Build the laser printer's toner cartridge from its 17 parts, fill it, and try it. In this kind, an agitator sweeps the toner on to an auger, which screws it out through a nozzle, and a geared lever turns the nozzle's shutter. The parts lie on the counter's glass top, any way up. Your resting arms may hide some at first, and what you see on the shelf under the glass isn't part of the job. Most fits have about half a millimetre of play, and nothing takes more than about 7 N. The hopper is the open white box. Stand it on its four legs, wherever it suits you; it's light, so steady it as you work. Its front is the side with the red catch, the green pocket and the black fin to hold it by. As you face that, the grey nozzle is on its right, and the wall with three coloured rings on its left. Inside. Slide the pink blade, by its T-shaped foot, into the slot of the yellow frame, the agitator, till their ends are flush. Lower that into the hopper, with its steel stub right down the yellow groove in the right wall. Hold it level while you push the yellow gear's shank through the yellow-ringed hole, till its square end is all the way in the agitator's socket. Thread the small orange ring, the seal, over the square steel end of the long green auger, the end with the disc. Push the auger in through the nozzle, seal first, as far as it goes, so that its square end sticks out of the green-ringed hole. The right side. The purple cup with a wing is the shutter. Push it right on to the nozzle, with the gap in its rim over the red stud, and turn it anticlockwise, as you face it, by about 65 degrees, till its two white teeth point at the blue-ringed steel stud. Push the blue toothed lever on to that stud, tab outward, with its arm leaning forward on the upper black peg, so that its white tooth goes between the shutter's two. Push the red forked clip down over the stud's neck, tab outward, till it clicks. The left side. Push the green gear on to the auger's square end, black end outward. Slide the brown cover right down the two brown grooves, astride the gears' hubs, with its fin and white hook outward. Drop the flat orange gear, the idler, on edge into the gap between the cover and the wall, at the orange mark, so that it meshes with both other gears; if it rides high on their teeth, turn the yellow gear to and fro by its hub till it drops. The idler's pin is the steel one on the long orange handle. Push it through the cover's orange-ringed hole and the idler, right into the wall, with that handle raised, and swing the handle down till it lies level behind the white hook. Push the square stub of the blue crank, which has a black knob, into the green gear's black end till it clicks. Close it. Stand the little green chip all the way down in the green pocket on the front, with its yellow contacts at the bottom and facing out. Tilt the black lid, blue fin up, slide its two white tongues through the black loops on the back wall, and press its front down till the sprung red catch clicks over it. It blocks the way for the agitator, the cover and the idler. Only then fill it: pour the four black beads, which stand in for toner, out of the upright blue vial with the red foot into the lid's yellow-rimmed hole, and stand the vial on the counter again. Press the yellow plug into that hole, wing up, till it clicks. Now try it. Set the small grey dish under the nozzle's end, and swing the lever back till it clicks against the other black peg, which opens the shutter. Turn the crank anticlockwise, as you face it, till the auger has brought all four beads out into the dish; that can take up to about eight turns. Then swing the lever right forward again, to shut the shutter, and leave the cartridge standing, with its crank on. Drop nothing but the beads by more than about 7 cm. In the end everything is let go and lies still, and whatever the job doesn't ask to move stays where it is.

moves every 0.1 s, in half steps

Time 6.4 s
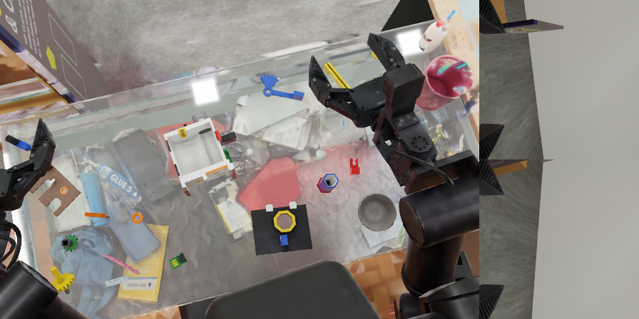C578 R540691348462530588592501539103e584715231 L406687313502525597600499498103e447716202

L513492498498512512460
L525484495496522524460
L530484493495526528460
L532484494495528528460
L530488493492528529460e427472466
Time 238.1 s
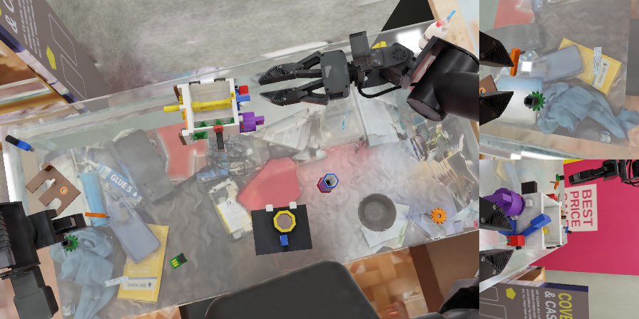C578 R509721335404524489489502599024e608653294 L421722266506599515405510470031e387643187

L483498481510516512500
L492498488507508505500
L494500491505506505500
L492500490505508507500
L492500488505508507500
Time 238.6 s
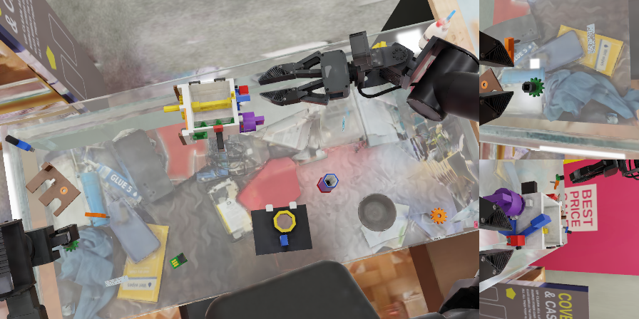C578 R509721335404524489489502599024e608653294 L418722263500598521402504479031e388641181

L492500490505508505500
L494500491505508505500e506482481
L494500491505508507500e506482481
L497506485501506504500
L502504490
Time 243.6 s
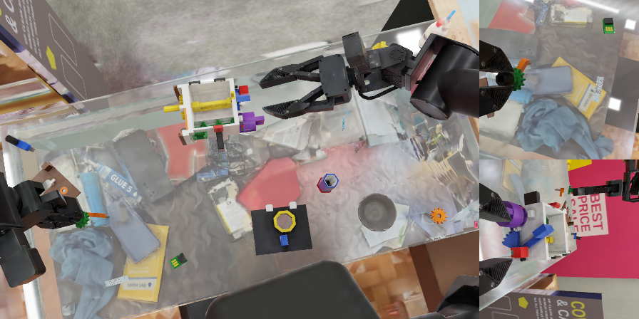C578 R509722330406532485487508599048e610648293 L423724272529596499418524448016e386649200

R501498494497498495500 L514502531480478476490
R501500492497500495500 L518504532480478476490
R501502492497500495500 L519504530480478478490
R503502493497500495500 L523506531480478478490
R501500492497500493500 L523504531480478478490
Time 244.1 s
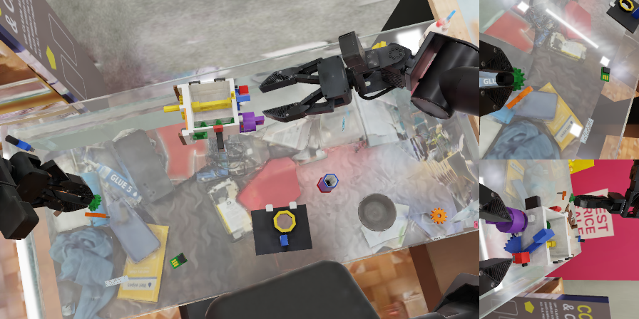C578 R509722328408536483487512598048e611645293 L428724280550586491437529428016e388654211

R501500492497500493500 L525506531480478478490
R501498492497498495500 L528506534482478478490
R503502493497498495500 L532506533480478476490
R503502493497500495500 L534506533480478476490e515534527
R501500492497500495500 L536508533480478478490e516534523
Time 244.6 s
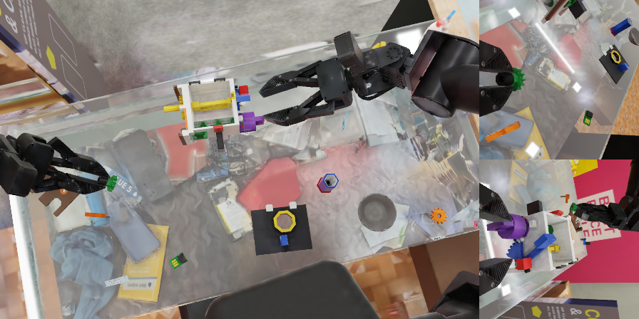C578 R510722326410539481486515598048e612642293 L436724290570571490461526412016e391661219

R501500492497500495500 L542506535480478476490
R501500494497500493500 L544508535480480476490
R503502493497500493500 L546508535480480476490
R501500494497498495500 L548508536480478478490
R503502493497498495500 L546506537480478478490
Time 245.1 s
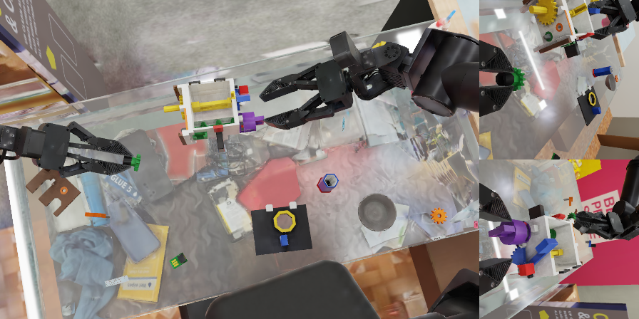C578 R510722324412543479486519597048e612640292 L447725299585552495485515402016e395667224

R501502492497500495500 L546506537482478476490
R500500492497500495500 L548508536482478476490
R501500496 L529506518488488488490
R503500496498500498500 L523506517490490490490
R503502494499500496500 L526502525488486486490
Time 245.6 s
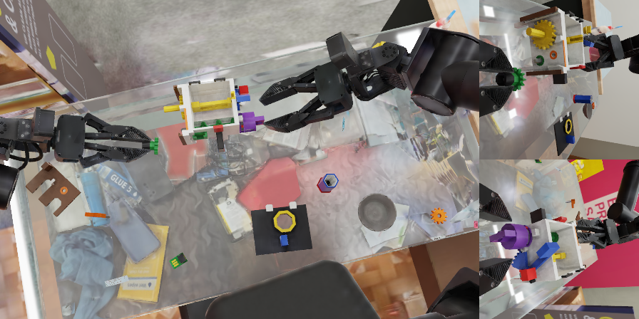C578 R510723322414545478486522597048e612638292 L456726307593538503502503400016e397672227

R501500496 L530504522488488486490
L518502512493492493490
R502502498498500498500 L514500511495494493490
R503502496 L514500513494492491490e508516500
L514502513493492493490
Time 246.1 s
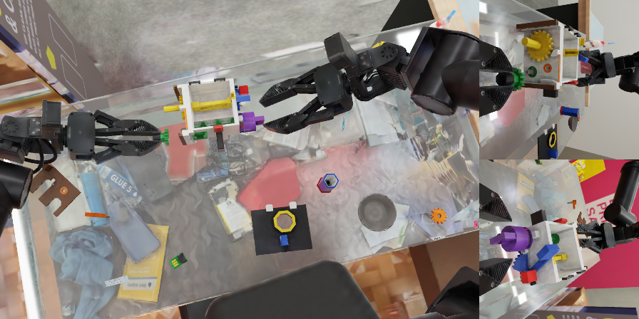C578 R510722321414546477486522597048e612637292 L460726310595530507509495401016e399675228

R502502498498500498500 L512502510495494493490
R502502498 L512500510497496493490
L512500510497494495490
R500502498 L510500510495494495490
R502502498498500498500 L507498505497496495490
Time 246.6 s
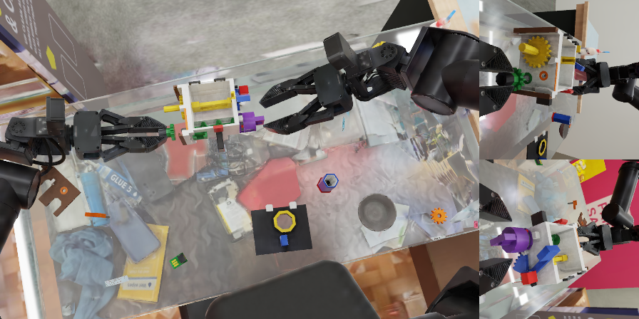C578 R510723321415547477487523596048e612636292 L463727313596526511514491401016e400677228

L503500505
hold
hold
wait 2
R487510495
R475516493500498498500
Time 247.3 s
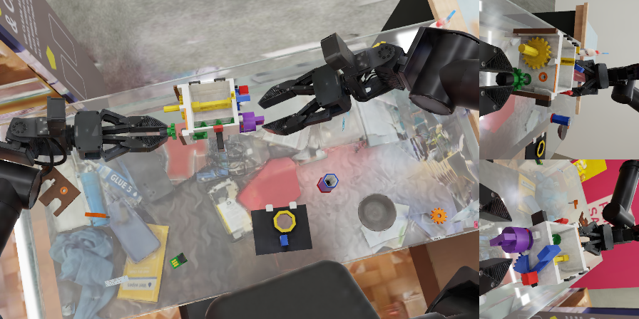C578 R509724320415548476487524596048e611636293 L463727313596525511514490401016e401677228

R479514494
R482510497
R484512497
R484510497
R492506499
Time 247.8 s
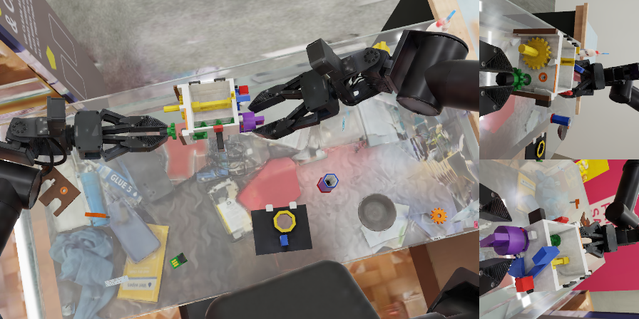C578 R505726319416549476486524596048e608638295 L463727313596525511514490401016e401677228

R492506499
R490508498
R488508498
R488508500
R492504500
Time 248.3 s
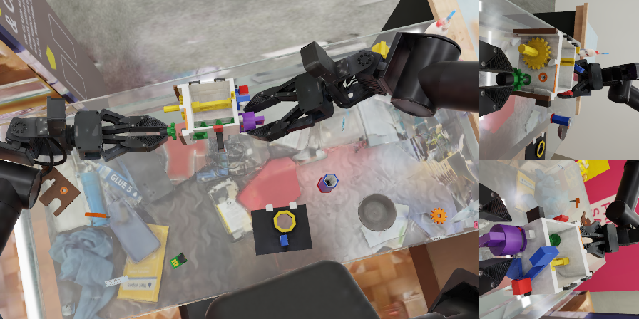C578 R502727318416549476486524596048e606638296 L463727313596525511514490401016e401677228

hold
hold
hold
R500500502502500500460
R500502500502500500460
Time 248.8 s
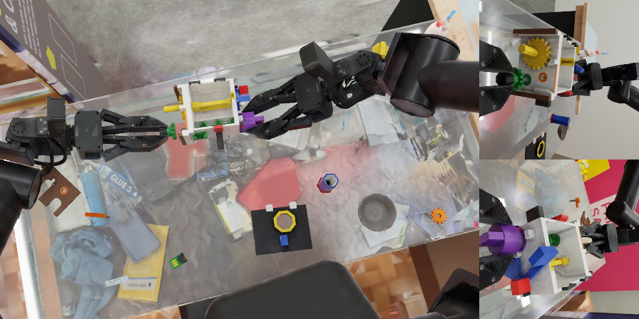C578 R502727318416549476486523596038e606639296 L463727313596525511514490401016e401677228

R502502500500500500463
R502500500500500500463
R502500500500500500463
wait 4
L508500501
L514500503
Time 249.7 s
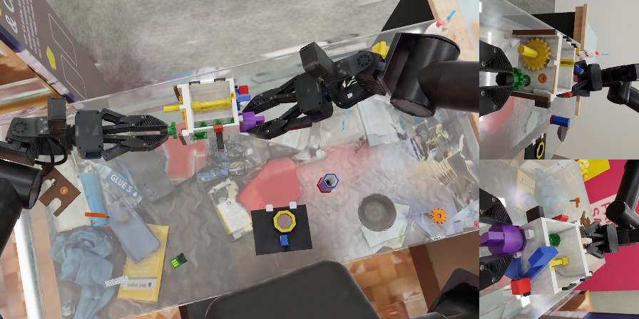C578 R502727318416548476486523596039e606639296 L464726314596525512515490402016e401677228

L516500499
L511500498
L506500499506502499490
L504502499512502500490
L503506496508502501490
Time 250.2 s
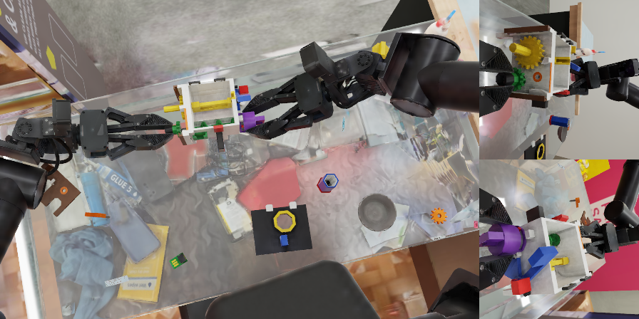C578 R502727318416548476486523596039e606639296 L466726314596524512514496401016e401678228

L500504498504500501490
L500502498498500500490
L500504498490500500490
L502502498484500499490
L502498498482502497490
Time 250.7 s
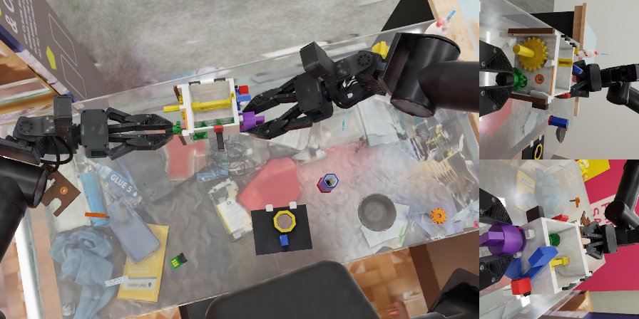C578 R502727318416548476486523596039e606639296 L466727314596524511514489402016e401677229

L503498496486502497490
L503498496488500500490
L503500496496502499490
L500500498504502501490
L504502499510500502490
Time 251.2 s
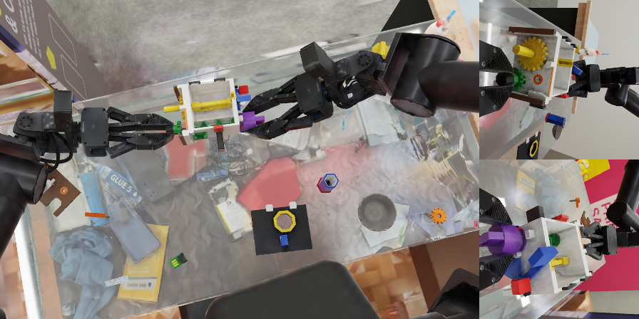C578 R502727318416548476486523596039e606639296 L466726314597524510514485402016e401677229

L508502500514500503490
L507502497508500501490
L503500496
hold
hold
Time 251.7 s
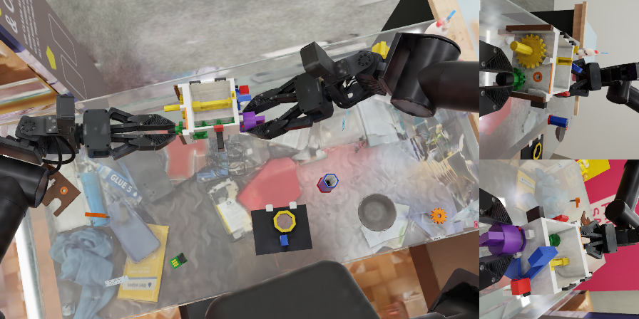C578 R502727318416548476486523596039e606639296 L467726314596525511514490402016e401677229

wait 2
L506500501
L512500502500502502490
L516500503
L514498503500502502490
L508500501
hold
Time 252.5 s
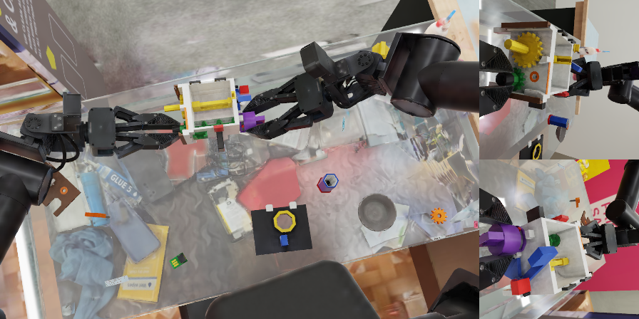C578 R502727318416548476486523596039e606639296 L469726314596526510513490401016e401677229

hold
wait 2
L500500500511500504490
L498500502523500506490
L498498500516500503490
hold
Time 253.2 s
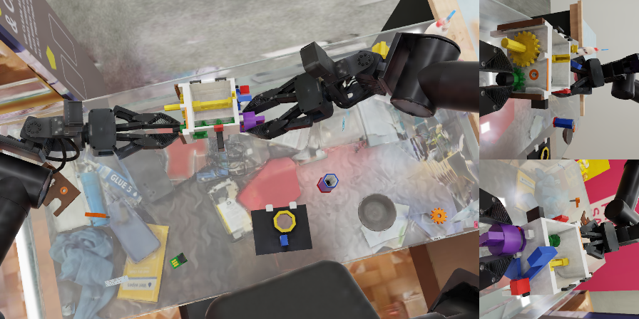C578 R502727318416548476486523596039e606639296 L469726315595527513513500401016e401677228

hold
hold
L498500498500498500514
L500500500500498500509
L500500500500500500507
hold
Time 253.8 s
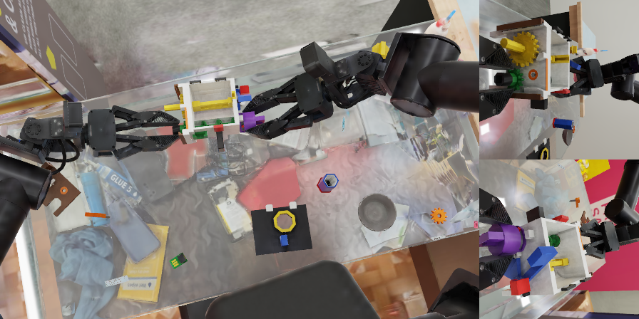C578 R502727318416548476486523596039e606639296 L469726315595527514514501401024e401677228

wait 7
L471492494500500500505
L443484491500500502505
L451490499
L456494498505504515500
L449496488509512526500
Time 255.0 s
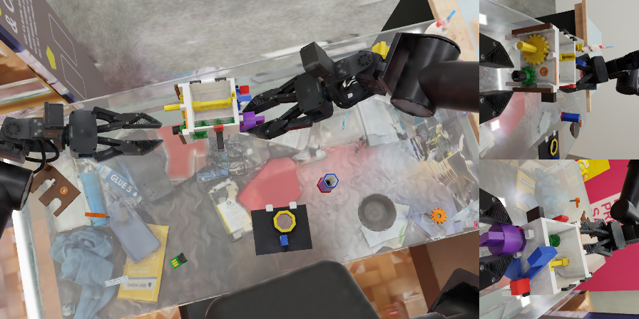C578 R502727318416548476486523596039e606639296 L459725312593534510510503401029e398674226

L440490493510514532500
L447494492512514535500
L451492493512514535500
L449494490510514534500
L449492492512514533500
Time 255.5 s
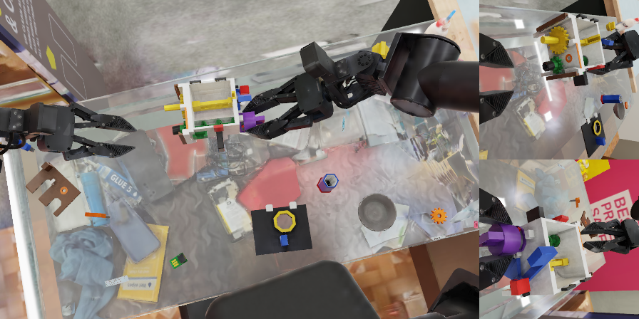C578 R502727318416548476486523596039e606639296 L446725309579561503494513401029e394665225

L449494492512516533500e490480490
L451494491512516535500e490482490
L454492493512514533500
L451494491512514533500
L449494492512514535500
